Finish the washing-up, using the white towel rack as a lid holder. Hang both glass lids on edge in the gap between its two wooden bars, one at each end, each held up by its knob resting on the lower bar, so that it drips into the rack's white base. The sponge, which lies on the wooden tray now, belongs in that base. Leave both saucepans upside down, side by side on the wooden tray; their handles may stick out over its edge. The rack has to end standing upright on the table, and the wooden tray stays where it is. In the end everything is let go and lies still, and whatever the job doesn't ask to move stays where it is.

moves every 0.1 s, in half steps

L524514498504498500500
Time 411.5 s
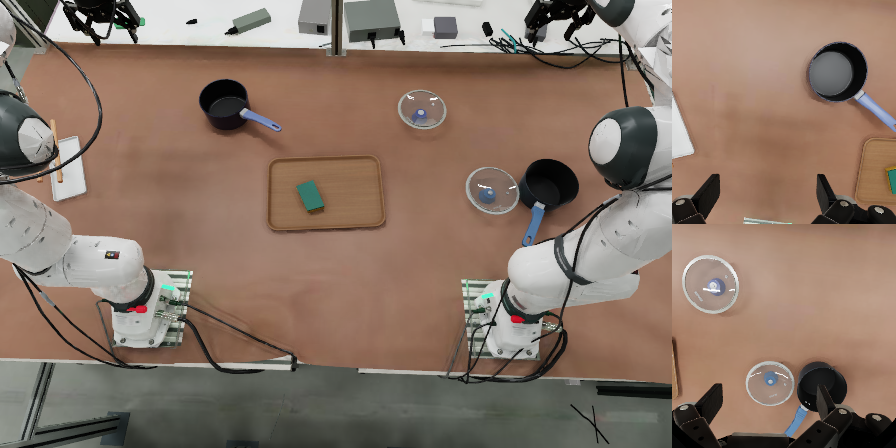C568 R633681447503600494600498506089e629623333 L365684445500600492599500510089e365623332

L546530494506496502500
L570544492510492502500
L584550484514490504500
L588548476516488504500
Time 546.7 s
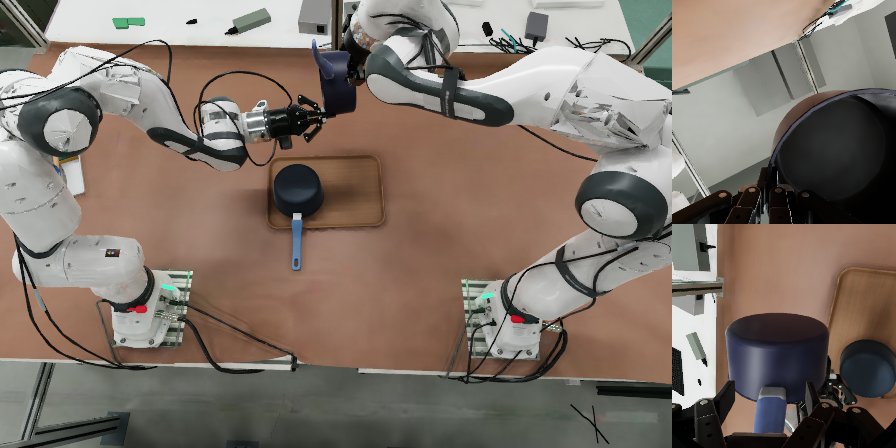C568 R506680427476589538513542410070e611621320 L502715419599491514483459590006e376634355

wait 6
R484508500496498502500
R470516504494496506500
R454518504492496508500
R442520502492496508500
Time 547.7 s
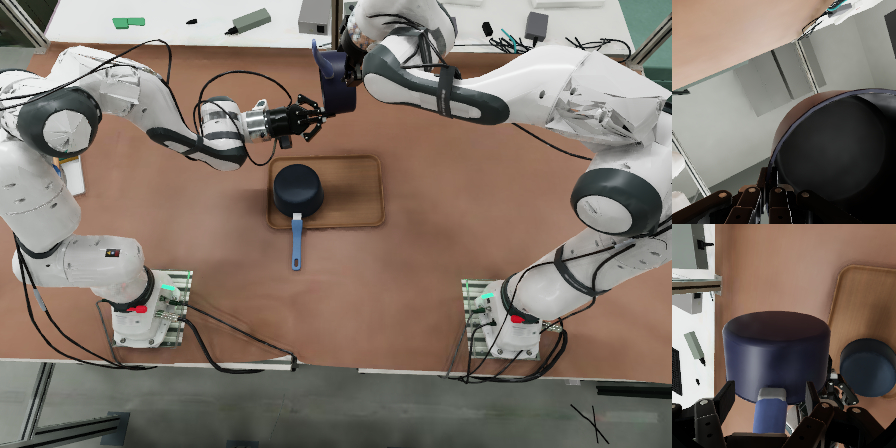C568 R505681427475590537514541410070e610622321 L502714419599491514483459589006e376634354

R440514498494498508500
R442510496496498506500
R448506494496500506500
R454502492498500506500
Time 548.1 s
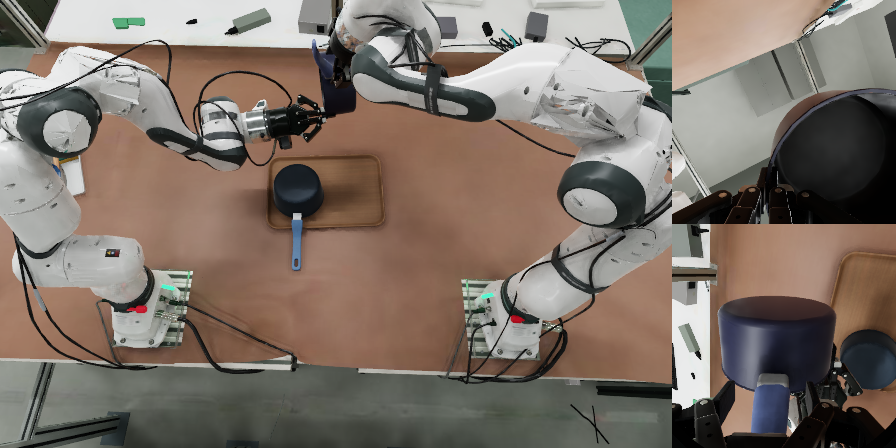C568 R498683428473590535515539409070e607624325 L502714419599491514483459589006e376634354

R468500494
R478500494
R486498496
R490498496
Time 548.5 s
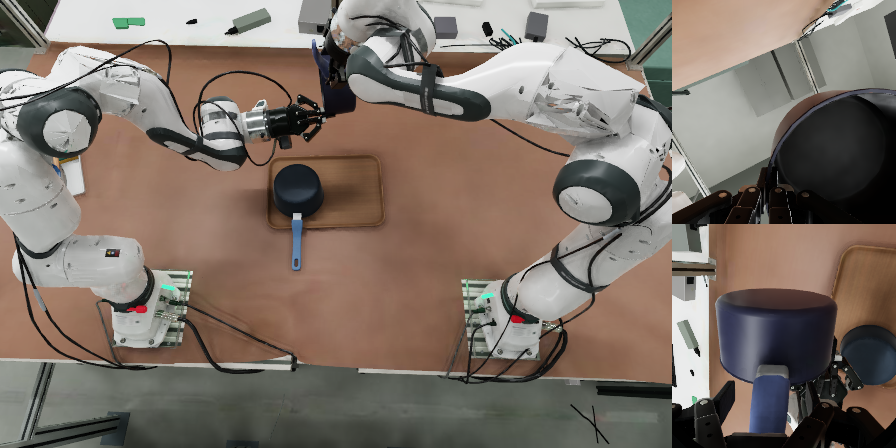C568 R495684427473590534515539409070e606624326 L502715419599491514483459589006e376634354

R490498496498504502460
R492498496498504502460
R492500496498502502460
R496500498500502502460
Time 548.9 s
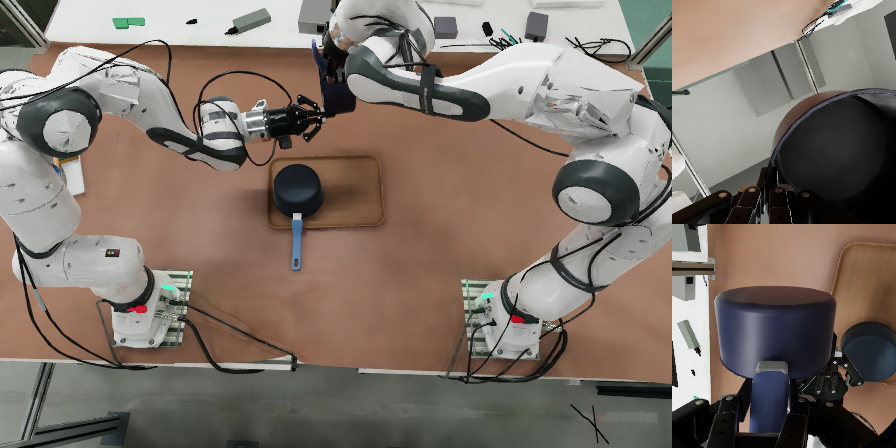C568 R494683427472590534514539409037e605624327 L502715419599491514483459589006e376634354

R498502500500500500461
R498500500500500500464
R498500500500500500464
R500500500500500500464
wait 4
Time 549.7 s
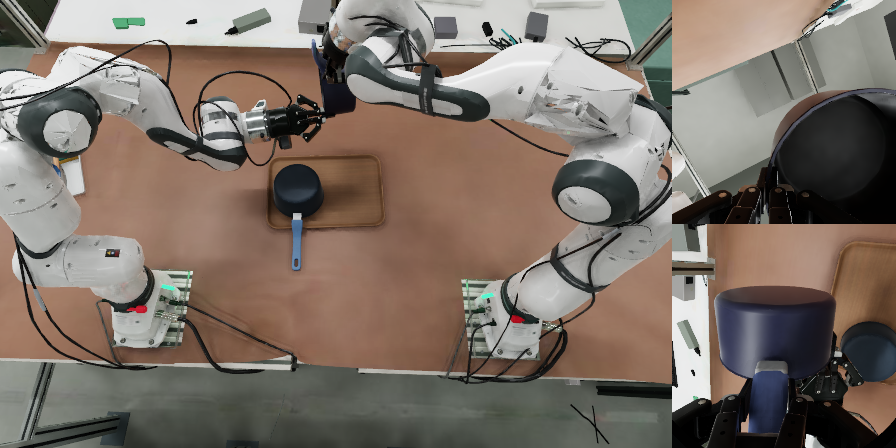C568 R494683427472590534514539409036e605624327 L502715419599491514483459589006e376634354

L502498500500500500518
L502498500500500500518
L502498500500500500518
R500496500 L500510502498500504507
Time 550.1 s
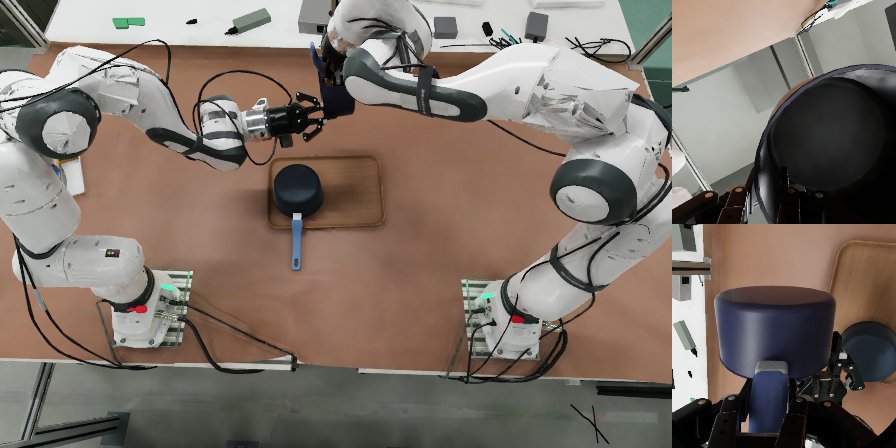C568 R494686427473590533514538408036e605625327 L502712418599489513483457589024e377633353

R504486502 L498520504496498504500
R506478504 L496524504494498504500
R506480504 L496524504496498504500
R506484502 L496520504
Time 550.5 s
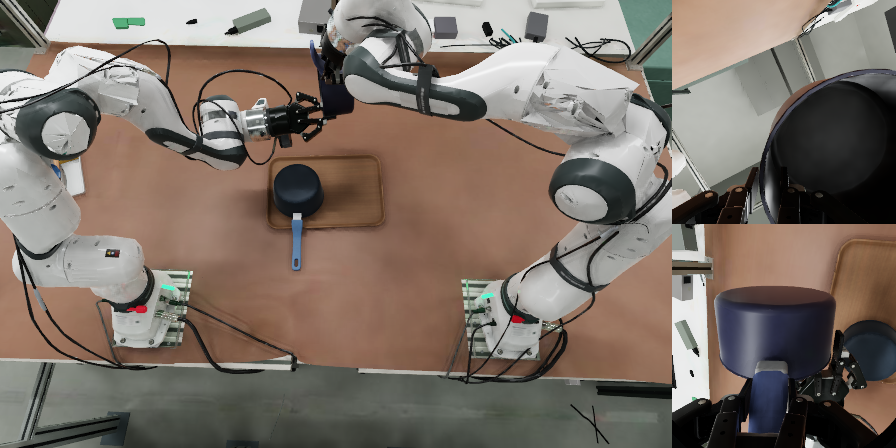C568 R493684427472590534513538409036e605625327 L502713419599491514484458589024e377633353

R506490498 L498516502
R508496496 L500510502
R508498494 L502506502
R524502498 L486506500498500500516
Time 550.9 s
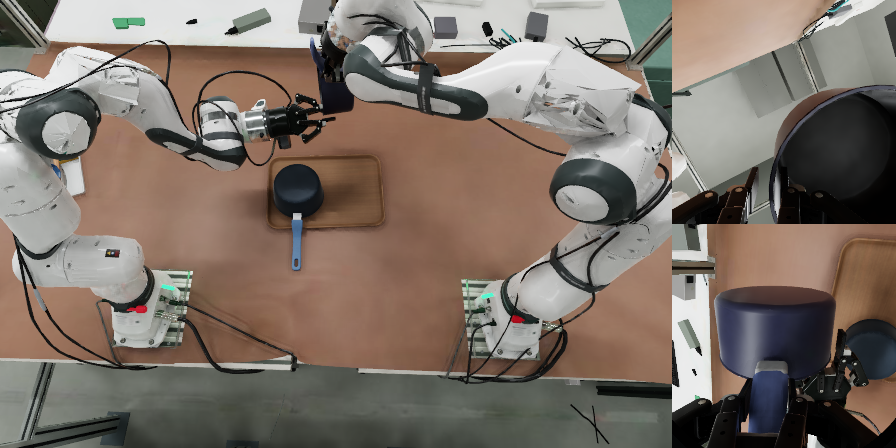C568 R494683428472590534513539409036e605625327 L501714419599492514484458589024e376633353

R540506500 L470504498500500500516
R556510504 L444504494500500498515
R564510508 L422502488
R542522514502490496490 L404496480
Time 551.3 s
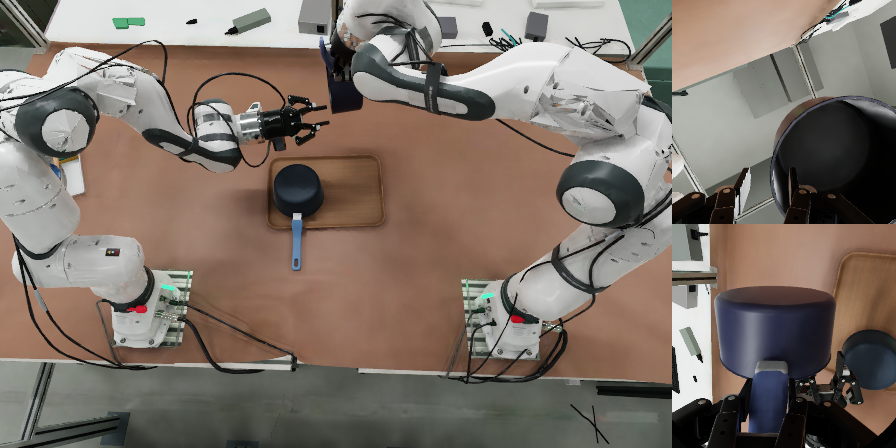C568 R500684429474590535513539409036e607624326 L496717420598492516482461590040e375633353

R516536518502482494490 L394492472
R476552524504474490490 L398482470506504502500
R446564530506468488490 L406476468506506502500
R428568538508468486490 L420472468504506504500
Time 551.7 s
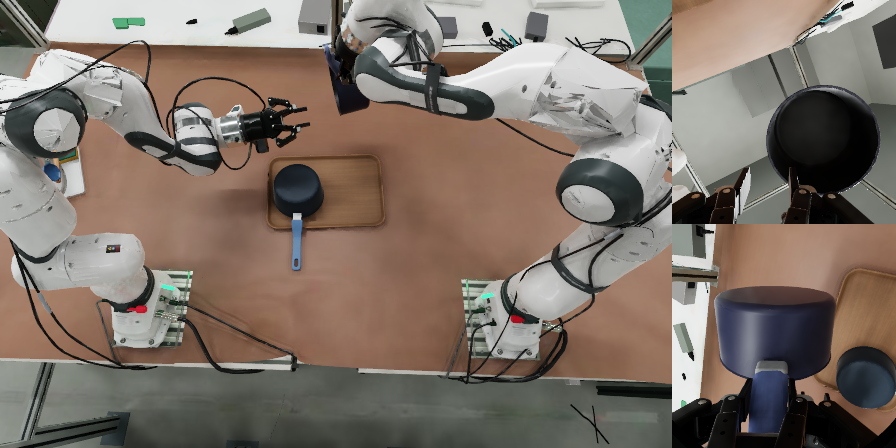C568 R502689431476591534525540412036e606624327 L482718419598491517481460590040e371630350

R414572546510464484490 L418464470504506504500
R406574550510462482490 L414460474504506502500
R414564548510466484490 L418458476504506502500
R420568544510462480490 L414456478504506502500
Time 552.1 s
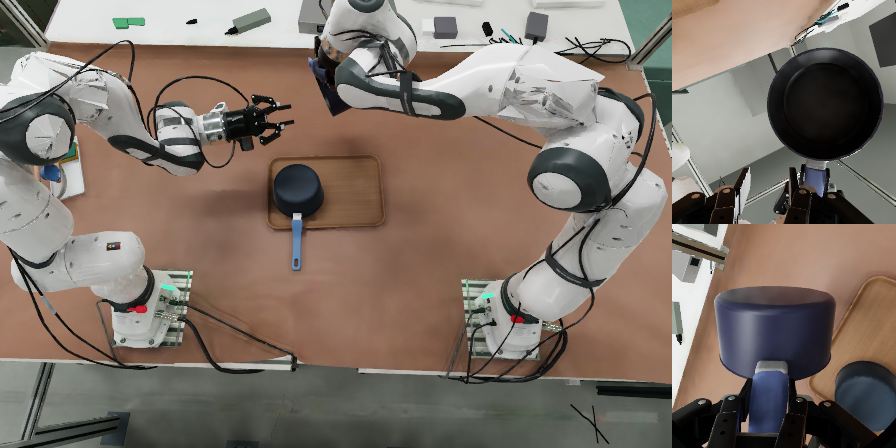C568 R493697434479591535541541418036e600629334 L473715419598491517481460590040e370627345

R428574538512458478490 L412456476502506502500
R440578522512454474490 L420460476502506502500
R452580510512452472490 L430464476502504504500
R472580492512452470490 L454472474504504504500
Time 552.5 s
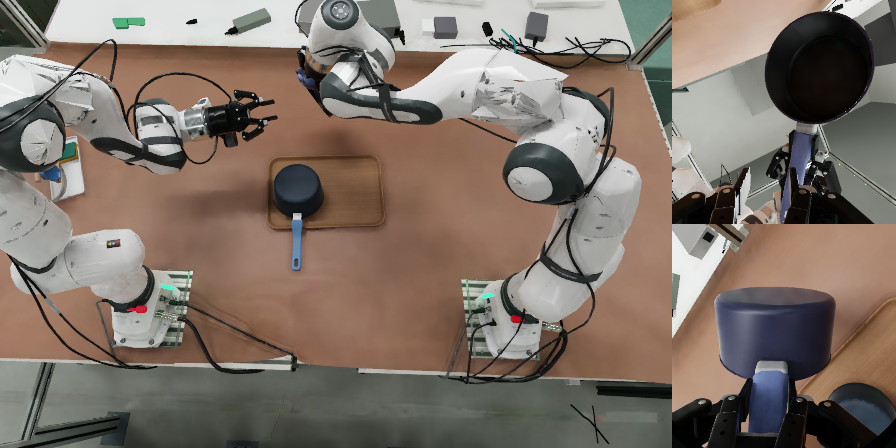C568 R486709437483592536564538433036e593635340 L461711420598491517481460590040e368625339

R488576480514452470490 L474478472504506504500
R508570464514452472490 L488482472502506502500
R524568448514454474490 L492484474502506502500
R526552454510464480490 L492486476502506502500
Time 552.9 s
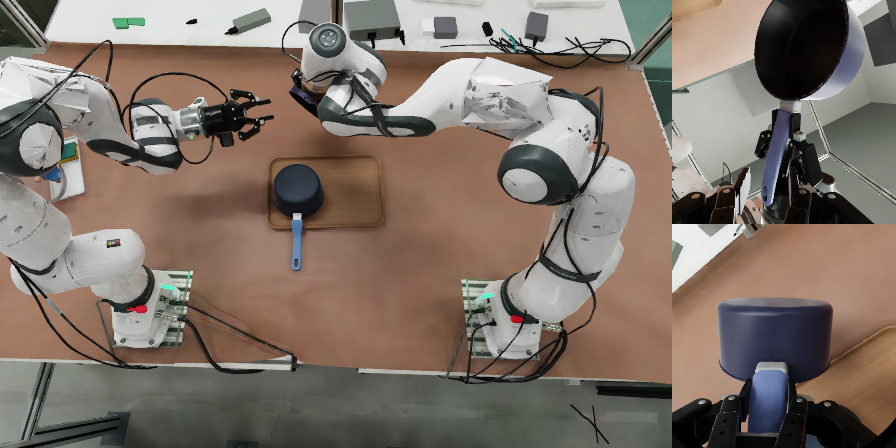C568 R485720432488591539582532451036e591636340 L460710419598491517481460590040e368624336

R542542444510466482490 L492486478502506502500
R554532436510466480490 L490488482
R560528432510466482490 L490490488
R566530424510466480490 L494494492
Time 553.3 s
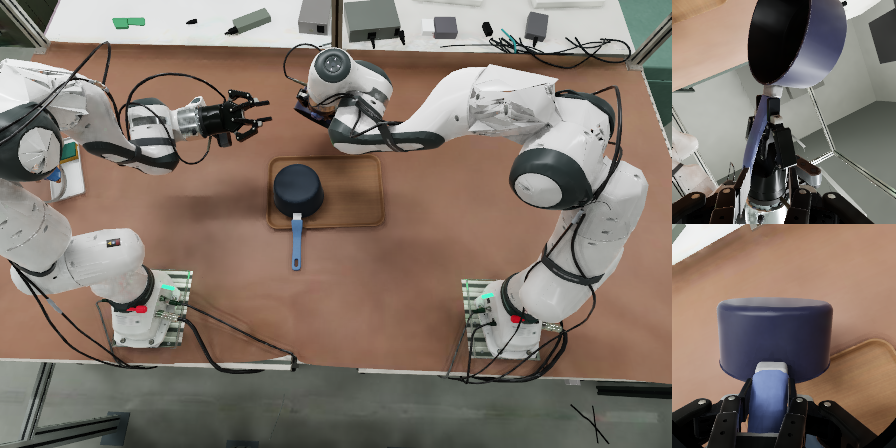C568 R491725425490591541590525465036e594633336 L459709417599492514484459590040e369623334

R570532420510464480490 L498498496
R570534420512464480490
R570534420512464480490
R570534418512464480490 L502502504
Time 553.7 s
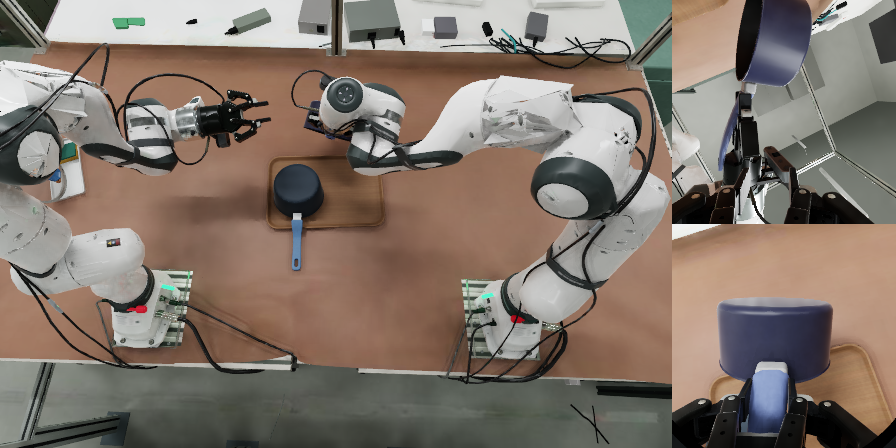C568 R499731415493590544597517481036e599628330 L458709416599492514484459590040e369623332

R568532420510464480490 L502502504
R564530424510466482490 L502502504
R558524430508470484490 L502502504
R550518440508472486490 L502502504
